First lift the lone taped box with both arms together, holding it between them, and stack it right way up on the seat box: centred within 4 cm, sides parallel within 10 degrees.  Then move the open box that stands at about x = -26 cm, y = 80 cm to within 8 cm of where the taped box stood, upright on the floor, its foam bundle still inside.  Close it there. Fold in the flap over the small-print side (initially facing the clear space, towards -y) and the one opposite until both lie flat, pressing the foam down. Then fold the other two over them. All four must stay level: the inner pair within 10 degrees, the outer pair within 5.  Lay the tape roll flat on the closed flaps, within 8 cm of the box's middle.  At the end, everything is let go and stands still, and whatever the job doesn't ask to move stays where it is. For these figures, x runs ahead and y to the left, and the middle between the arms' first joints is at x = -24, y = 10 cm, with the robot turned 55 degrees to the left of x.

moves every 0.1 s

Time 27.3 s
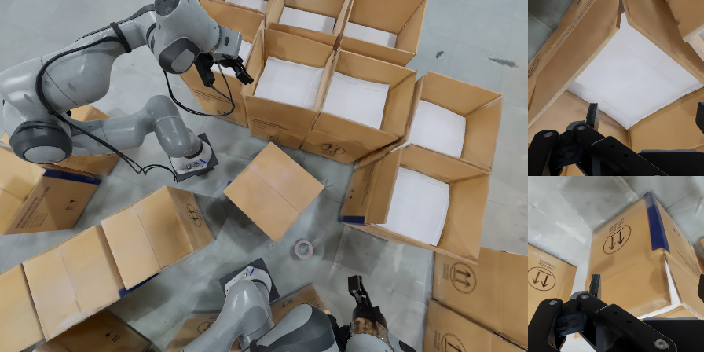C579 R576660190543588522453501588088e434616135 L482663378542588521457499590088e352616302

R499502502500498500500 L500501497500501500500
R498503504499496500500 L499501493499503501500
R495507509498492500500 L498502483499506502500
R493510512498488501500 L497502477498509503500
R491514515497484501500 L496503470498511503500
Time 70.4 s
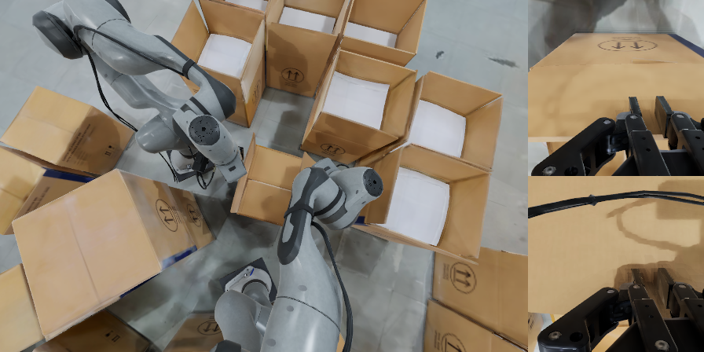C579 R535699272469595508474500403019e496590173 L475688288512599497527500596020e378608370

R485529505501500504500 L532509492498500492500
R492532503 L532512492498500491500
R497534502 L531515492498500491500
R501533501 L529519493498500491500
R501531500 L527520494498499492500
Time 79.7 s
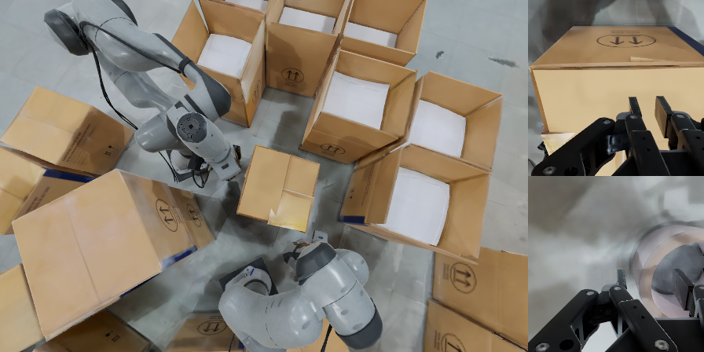C579 R563791201504600492415499447046e540623203 L472687289517599496526500596020e376615378

R501517501500501499460
R501508500500501499460
R501501500500500500460
R500500500500500500465
R500501500500500500475
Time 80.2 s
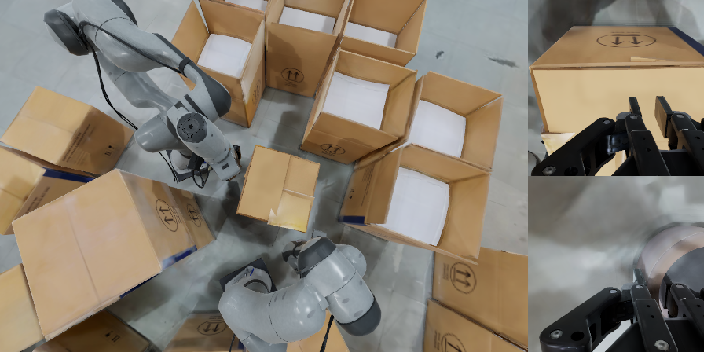C579 R563794201504600493415500448015e542627206 L472687289517599496526500596020e376615378

R500501500500500500485
R500500499500500500486
R500500499500500500486
R500496499500500500486
R500493499
R500482499
R500474499
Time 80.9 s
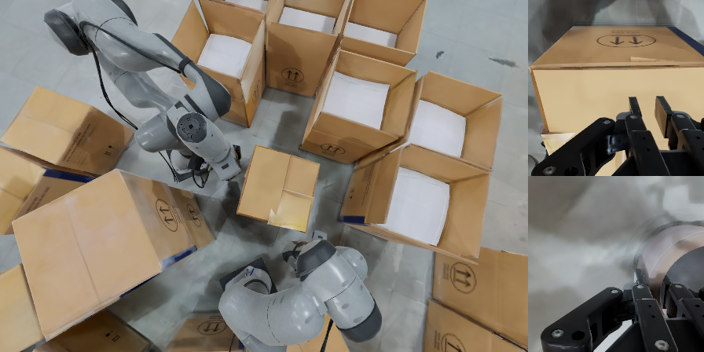C579 R563790201505600493414500448014e540623204 L472687289517599496526500596020e376615378

R499461498
R499454498
R498469498
R498490499
R499505499
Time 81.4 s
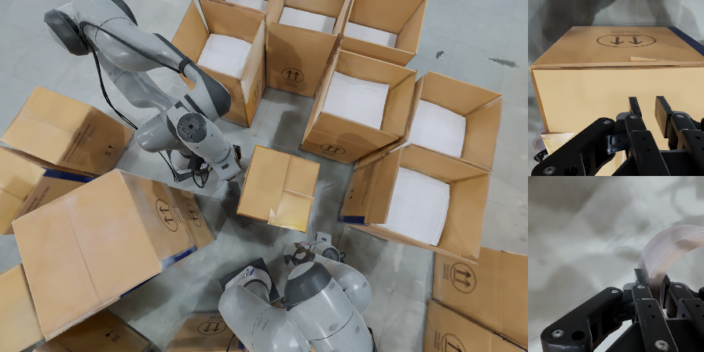C579 R563777201504600493415500448014e530609195 L472687289517599496526500596020e376615378

R502503500
R501498501
hold
hold
R500493499
R500488499
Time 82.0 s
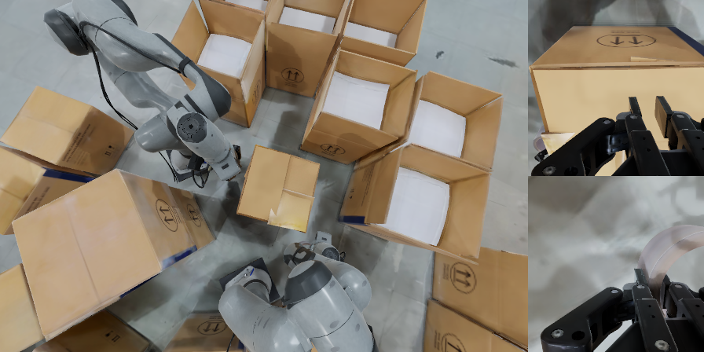C579 R563776201504600493415500448014e529608193 L472687289517599496526500596020e376615378

R499473499
R499462499
R499449499
R499445499
R498444499
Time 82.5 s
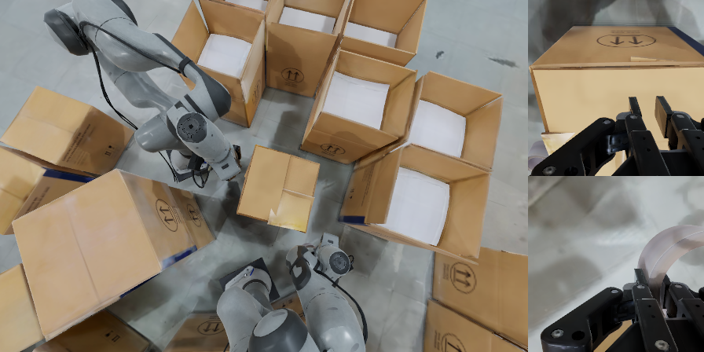C579 R563757201505600493415500448014e513594177 L472687289517599496526500596020e376615378

R498445498
R499444498
R499444499
R499445499
R500446499
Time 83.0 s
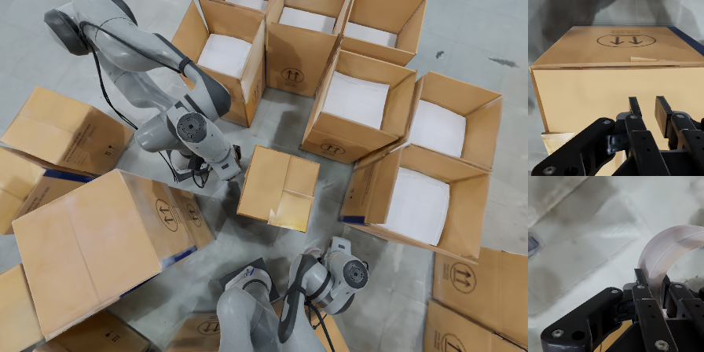C579 R563724201505600493415501448014e486591144 L472687289517599496526500596020e376615378

R496447506
R493448513
R489463521
R489477525
R487491529
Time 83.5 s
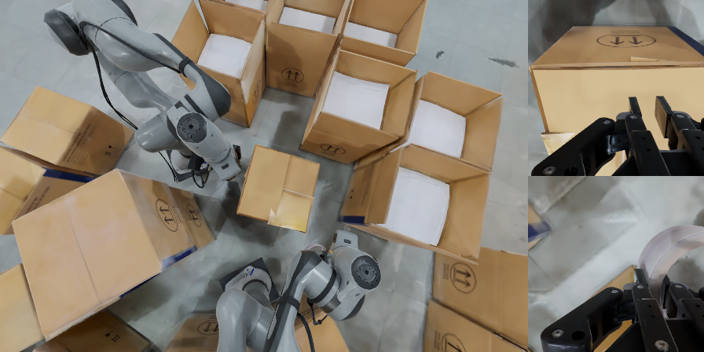C579 R559705210505600493415500448014e478595135 L472687289517599496526500596020e376615378

R487494530
R487497531
R487500531
R487501532
R487501532
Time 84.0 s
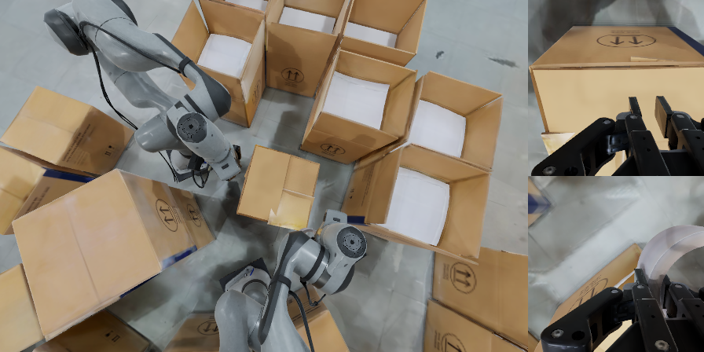C579 R552705224505600493415500448014e482592141 L472687289517599496526500596020e376615378

R487500531
R487501531
R487501532
R487501532
R487501532
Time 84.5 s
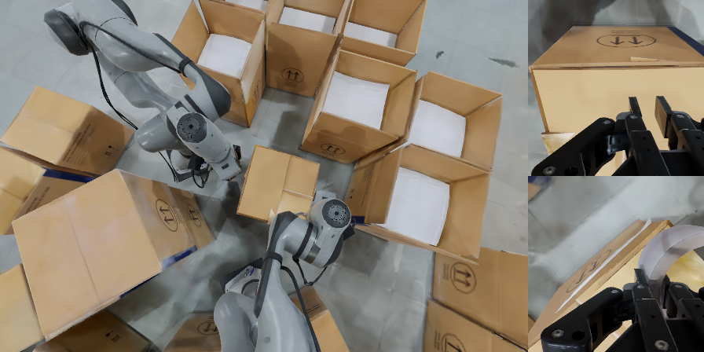C579 R544705242505600493415500448014e487590152 L472687289517599496526500596020e376615378

R487501532
R487501532
R487501532
R487501532
R486501532
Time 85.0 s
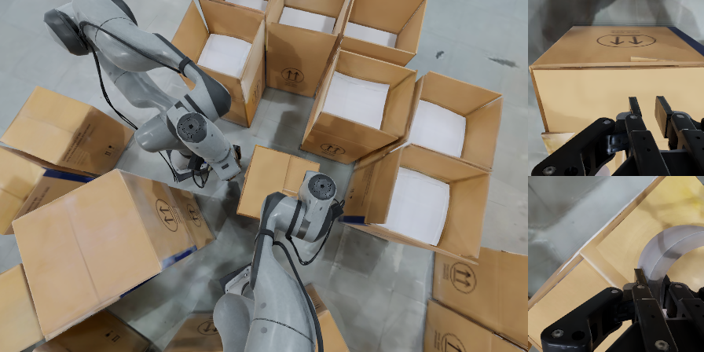C579 R536706258505600493415500448014e490589163 L472687289517599496526500596020e376615378

R486501532
R487501531
R488501531
R487501532
R487500531
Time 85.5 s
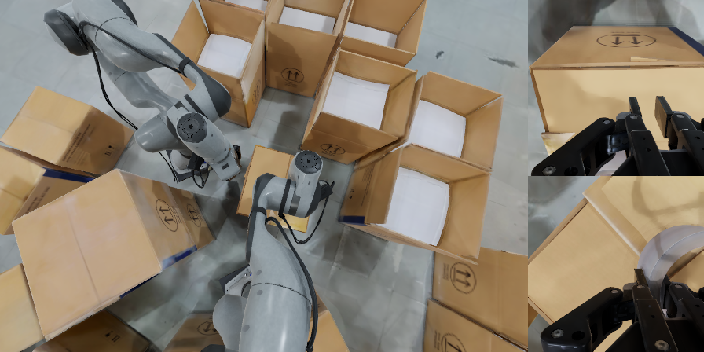C579 R530707273505600493415500448014e493590174 L472687289517599496526500596020e376615378

R488500526
R493499516
R496504511
R496508510
R496508510
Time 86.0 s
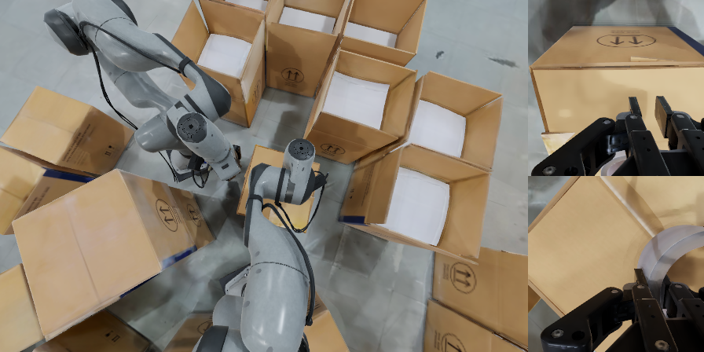C579 R525710282504600492415500448014e495592181 L472687289517599496526500596020e376615378

R498508506
R501506501
R501508500
R501507501
R502506501
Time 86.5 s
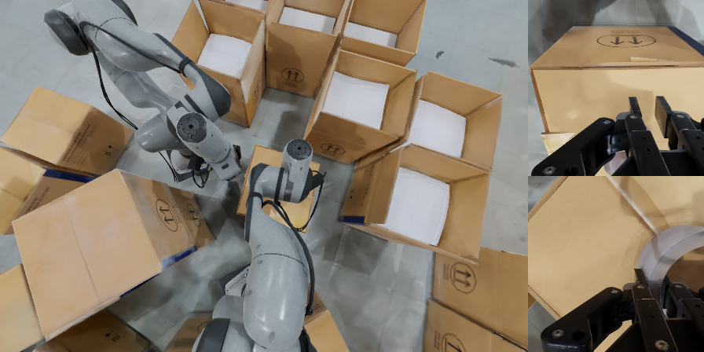C579 R525713283504600492415500448014e495593184 L472687289517599496526500596020e376615378

R502506501
R501507500
R501504501
hold
hold
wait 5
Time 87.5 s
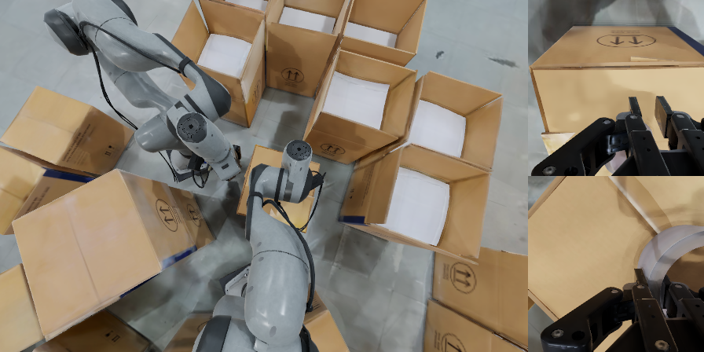C579 R525715283504600492415500448014e496593185 L472687289517599496526500596020e376615378

R501501500500500500529
R501501500500500500529
R501500500500500500528
R500498500500500500520
R500488500500500500510
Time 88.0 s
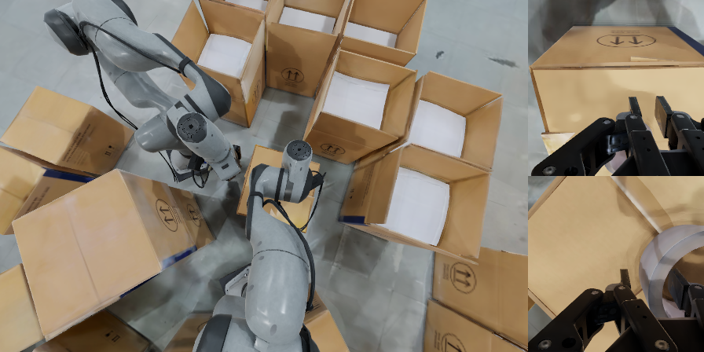C579 R525715283504600493415500448041e495593184 L472687289517599496526500596020e376615378

R500479499
R501463496
R501453493
R506456486
R510464479
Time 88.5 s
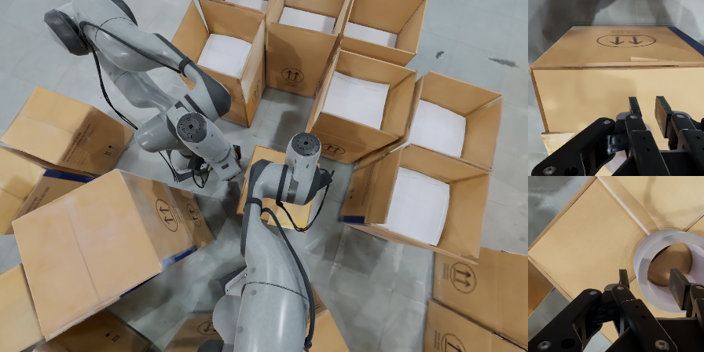C579 R527697281505600493414501448042e493591176 L472687289517599496526500596020e376615378

R512476477
R510478479
R504488487
R500497495
R497502500
